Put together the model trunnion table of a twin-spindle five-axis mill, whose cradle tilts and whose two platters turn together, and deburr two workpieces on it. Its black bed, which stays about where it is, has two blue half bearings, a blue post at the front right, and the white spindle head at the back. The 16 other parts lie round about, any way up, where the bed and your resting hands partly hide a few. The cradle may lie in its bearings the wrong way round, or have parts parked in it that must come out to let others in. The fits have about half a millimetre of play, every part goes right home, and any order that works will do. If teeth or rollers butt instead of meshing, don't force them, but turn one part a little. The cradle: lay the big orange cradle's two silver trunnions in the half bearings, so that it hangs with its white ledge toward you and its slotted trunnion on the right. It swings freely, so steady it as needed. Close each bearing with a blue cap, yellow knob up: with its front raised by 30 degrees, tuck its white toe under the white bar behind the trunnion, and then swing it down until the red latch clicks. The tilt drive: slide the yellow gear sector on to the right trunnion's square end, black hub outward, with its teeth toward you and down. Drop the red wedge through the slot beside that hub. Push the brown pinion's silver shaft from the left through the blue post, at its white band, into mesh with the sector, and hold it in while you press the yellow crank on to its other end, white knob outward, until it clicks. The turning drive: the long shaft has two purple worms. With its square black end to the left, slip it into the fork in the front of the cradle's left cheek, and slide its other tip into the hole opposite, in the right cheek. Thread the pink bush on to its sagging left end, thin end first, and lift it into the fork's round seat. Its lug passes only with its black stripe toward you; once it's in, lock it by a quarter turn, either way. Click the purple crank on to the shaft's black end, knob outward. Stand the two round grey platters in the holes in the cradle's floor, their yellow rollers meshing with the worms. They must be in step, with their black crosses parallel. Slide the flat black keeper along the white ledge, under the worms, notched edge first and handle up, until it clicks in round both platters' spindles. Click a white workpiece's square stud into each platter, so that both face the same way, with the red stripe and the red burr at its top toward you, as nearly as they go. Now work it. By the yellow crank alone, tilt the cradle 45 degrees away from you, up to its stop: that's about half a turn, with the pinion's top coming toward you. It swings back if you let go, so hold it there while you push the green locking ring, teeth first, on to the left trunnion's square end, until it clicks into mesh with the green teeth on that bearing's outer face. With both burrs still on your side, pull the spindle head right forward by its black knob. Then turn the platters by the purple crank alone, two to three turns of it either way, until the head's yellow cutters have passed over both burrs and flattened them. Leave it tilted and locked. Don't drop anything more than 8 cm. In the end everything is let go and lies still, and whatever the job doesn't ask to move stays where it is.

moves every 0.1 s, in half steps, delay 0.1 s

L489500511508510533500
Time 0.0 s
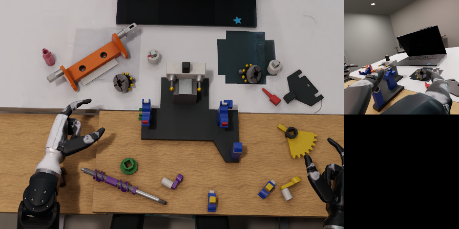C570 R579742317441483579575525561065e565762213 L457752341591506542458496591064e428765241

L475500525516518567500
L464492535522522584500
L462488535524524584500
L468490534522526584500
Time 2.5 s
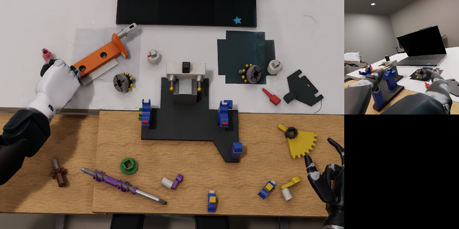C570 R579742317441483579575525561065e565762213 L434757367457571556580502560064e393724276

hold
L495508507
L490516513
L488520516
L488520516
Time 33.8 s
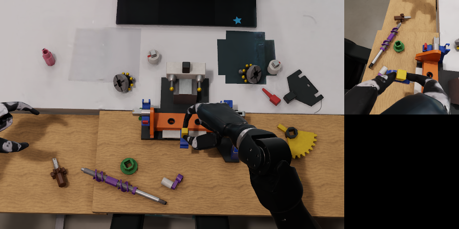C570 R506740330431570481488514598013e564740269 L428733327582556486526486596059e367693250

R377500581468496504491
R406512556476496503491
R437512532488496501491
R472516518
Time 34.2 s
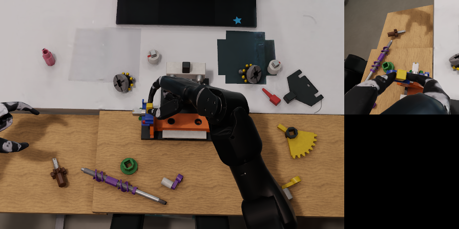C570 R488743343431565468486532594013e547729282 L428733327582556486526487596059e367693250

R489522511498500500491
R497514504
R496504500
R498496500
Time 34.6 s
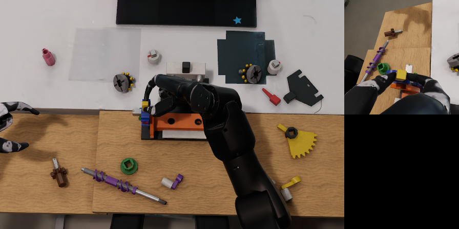C570 R487746345431565466487534593013e544727283 L428733327582556486526487596059e367693250

R496496500
R498498500
R498498502
hold
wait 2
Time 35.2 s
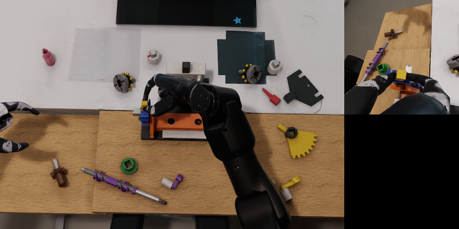C570 R486746345431564467486534593013e544727283 L428733327582556486526487596059e367693250

hold
R500502504498502502491
R501506506
R500506504
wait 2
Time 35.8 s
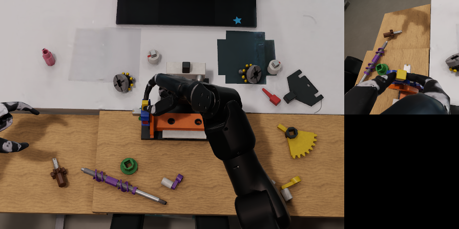C570 R487747346430563467487534593013e544727283 L428733327582556486526487596059e367693250

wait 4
R503500506
R505500509500502500491
R504500514
R502500514
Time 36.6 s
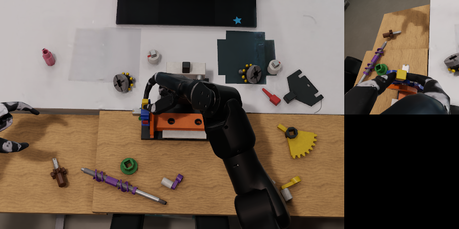C570 R487747347430563467487534593013e543726283 L428733327582556486526487596059e367693250

R501500508
R500498504
hold
hold
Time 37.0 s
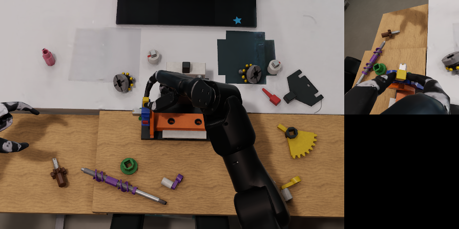C570 R487747348430563467488535593013e543726284 L428733327582556486526487596059e367693250

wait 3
R504502500510502499491
R506506497522502497491
R505508493534502498491
R507510491542502499491
R507512489546502500491
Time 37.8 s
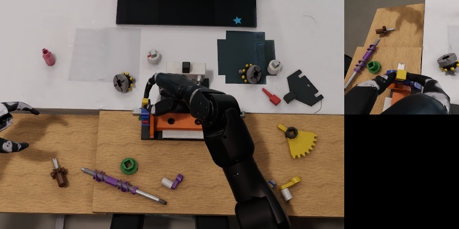C570 R487748347431569478488519597013e544731280 L428733327582556486526487596059e367693250

R506514487544502501491
R506516487540502499491
R508520485538500497491
R508524485528500497491e504540453
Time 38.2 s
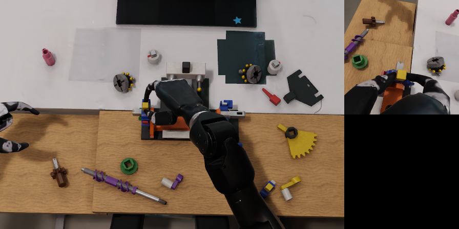C570 R487749345431573500488489599013e547742271 L428733327582556486526487596059e367693250

R510528485518502498491e503532461
R509522489508502497491
R509522491
R509520493
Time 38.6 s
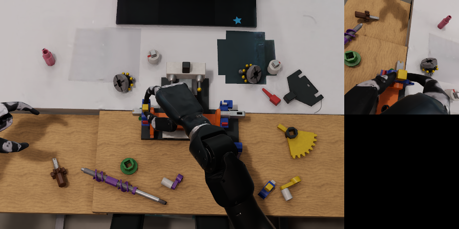C570 R487750345431572510489476596014e547746266 L428733327582556486526487596059e367693250

R509520493
R511520493
R509520493
R509520493
R511520493
R505510495498500498491
R500500500500500500491
R500502500500500500523
R502506498498500498523
R504506498498500498515
R504508498498500498505
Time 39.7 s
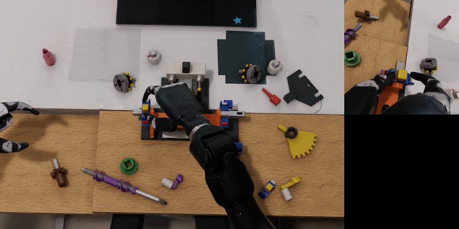C570 R487749345431572510489475596025e547746266 L428733327581556486526487596059e367693250

R502508498
R502508498
R502506498
R511482493
R519458490496500500500
R550452484498510500500
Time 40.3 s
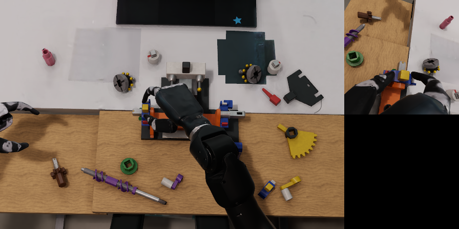C570 R487748343431572508488477597026e548746265 L428733327581556486526487596059e367693250

R576460481496518497500
R609482471493526491500
R632500462491534489500e537530455
R640510455493536489500e529536442
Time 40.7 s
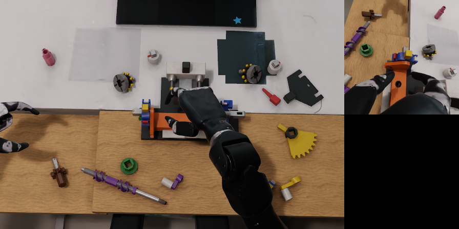C570 R503741339436576514500481598026e555747263 L428733327581556486526487596059e367693250

R631516448491534493500
R621532437489532491500
R619542431491532489500e525536422
R609556420489528491500e508544402
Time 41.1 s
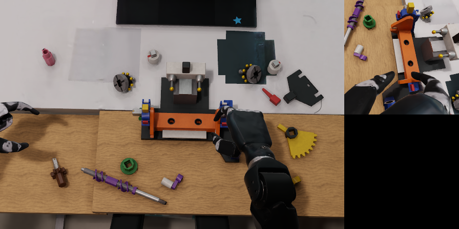C570 R527743329446581524521485597026e561753252 L428733327581556486526487596059e367693250

R598566412489526493500
R595572406489526493500
R599574403489526491500e497532375
R596572412489526491500e482526381
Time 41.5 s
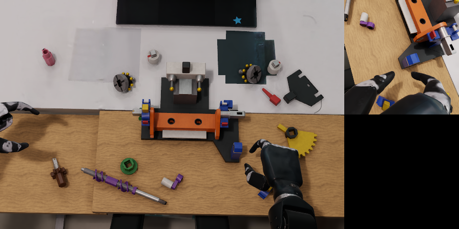C570 R546754314455585529537488592026e563760234 L428733327581556486526487596059e367693250

R583570417489526495500
R536564449492516499500
R502558482494506499500
R488536497e460506485
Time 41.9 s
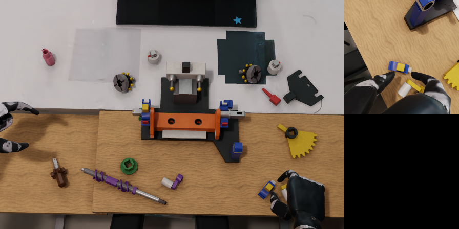C570 R559765303463588531549490587026e561763217 L428733327581556486526487596059e367693250

R492514499e469504496
R498504498
hold
hold
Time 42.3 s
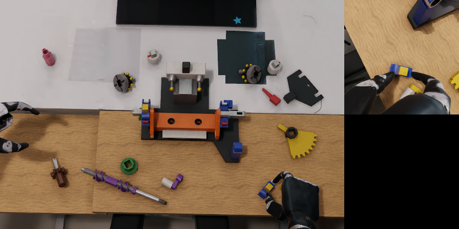C570 R558768303463588529548491587026e557764216 L428733327581556486526487596059e367693250

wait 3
R496508502
R493516507
R493516509
R495514509
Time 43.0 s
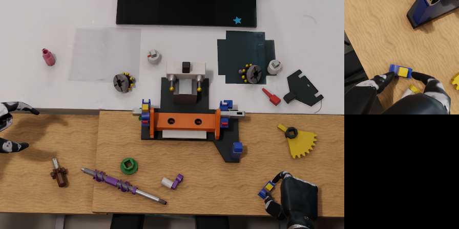C570 R558769303463588530549491587026e556764216 L428733327581556486526487596059e367693250

R497506506502500500471e482502502
R497500504502500500471e482502502
R498498502502500502491
R500500502500500502491
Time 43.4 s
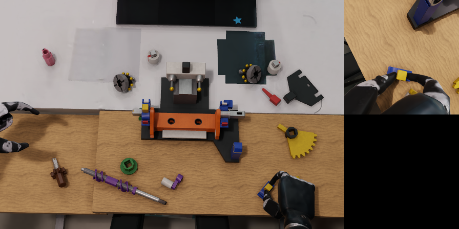C570 R557771304463588530549491587014e554764216 L428733327581556486526487596059e367693250

R500500500500500500491
R502482502
R504466503
R505450505
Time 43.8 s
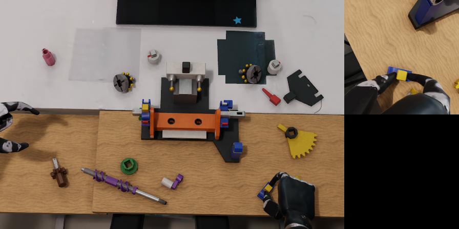C570 R556770304462588529548492587013e554764217 L428733327581556486526487596059e367693250

R507440507
R505458507e495498529
R505478509506502497491e492500515
R500494504
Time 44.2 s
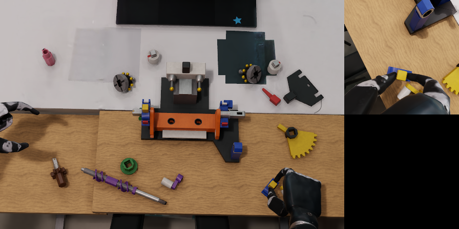C570 R558762304463588530549491587013e555763222 L428733327581556486526487596059e367693250

R496496502
hold
hold
hold
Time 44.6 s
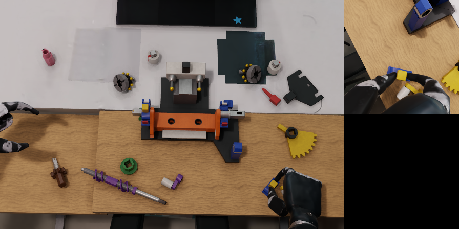C570 R558762304464588530549491587013e555763223 L428733327581556486526487596059e367693250

R504476546507480495491
R505454592515458490491
R510434618518446484491
R506426618514442484491
R486424615499444490491e618404643
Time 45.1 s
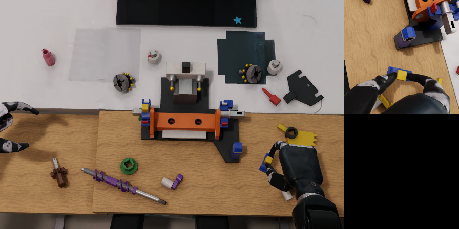C570 R555755319458587524520483596013e567758237 L428733327581556486526487596059e367693250

R467424613485448494491e596380658
R450432607465460496491
R438438600450472500491
R415448567438484505491e485348645
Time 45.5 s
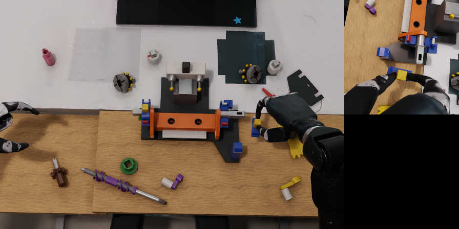C570 R547747337454588492489503599013e581738263 L428733327581556486526487596059e367693250

R402456536434492508491e484344619
R448482520457498497491
R486496520479502492491
R495512511492502499491
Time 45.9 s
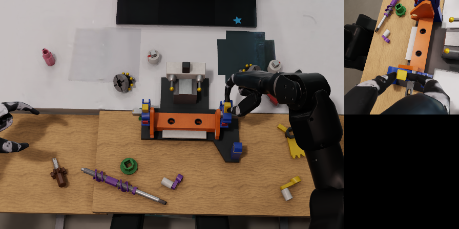C570 R532742344452577459482537591013e577717283 L428733327581556486526487596059e367693250

R494524503e506486503
R496516500e512488501
R510510501
R512502503
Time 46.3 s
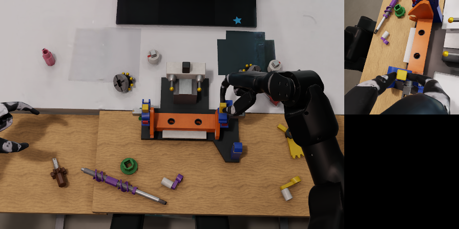C570 R530746344451576456481540590013e576715285 L428733327581556486526487596060e367693250

R506500503
R506500503
R504500502
hold
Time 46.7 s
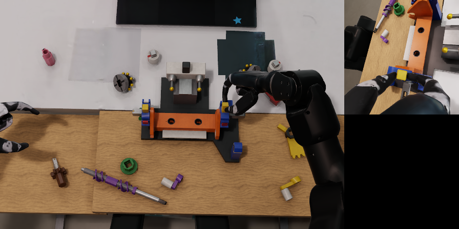C570 R531746345452576456482540590013e577714285 L428733327581556486526487596060e367693250

hold
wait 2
R500506502
R502510504502500500491
R500508502
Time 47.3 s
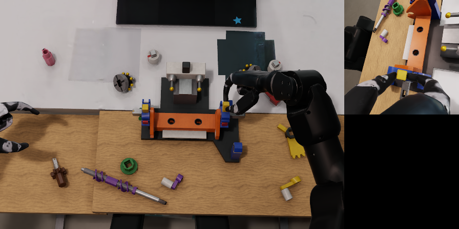C570 R532746345451576457483540590013e577714285 L428733327581556486526487596060e367693250

R498506498e506494499
R498504498e506494499
R504504498
R502504498
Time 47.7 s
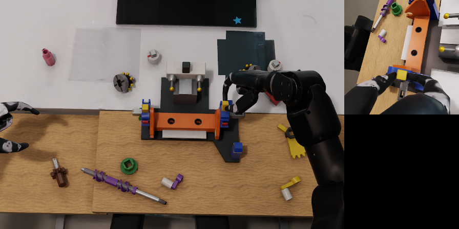C570 R531746346451576458482538591013e577713285 L428733327581556486526487596060e367693250

R502504498
R502502498
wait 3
R504502500498500498491
R504502500496502497491
hold
Re506490501
